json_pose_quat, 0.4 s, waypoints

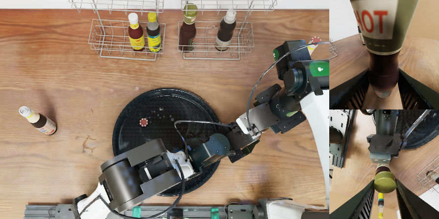R 241 -226 231, 1 1 -100, 85 52 1, 42. L 235 -223 95, 43 -86 -27, -90 -45 0, 53. Camera 28 30 896, 34 1 -94, 0 -100 0
{"right": {"position": [0.241, -0.226, 0.231], "rotation": [0.002, 0.488, 0.873, 0.005], "gripper": 0.042}, "left": {"position": [0.235, -0.223, 0.095], "rotation": [0.318, 0.677, -0.419, 0.514], "gripper": 0.053}}

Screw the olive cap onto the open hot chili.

{"right": {"position": [0.236, -0.230, 0.216], "rotation": [0.006, 0.485, 0.875, 0.004], "gripper": 0.039}, "left": {"rotation": [0.319, 0.676, -0.419, 0.516], "gripper": 0.012}}
